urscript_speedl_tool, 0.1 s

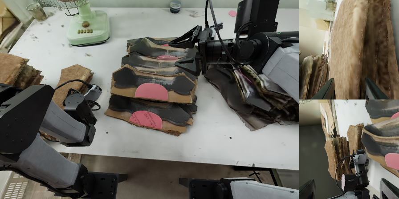R 74 290 310, -86 37 36, 33 93 -16, 70. L -336 491 299, -58 23 78, 34 94 -2, 33. Camera 552, -2 88 47, 100 2 0

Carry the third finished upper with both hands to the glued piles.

speedl(in_tool([0.015, -0.009, 0.101, 0.20, -0.02, 0.11]), a=5) # right
rq_move(74) # right
speedl(in_tool([0.004, -0.019, 0.002, 0.00, 0.00, 0.00]), a=5) # left
rq_move(182) # left
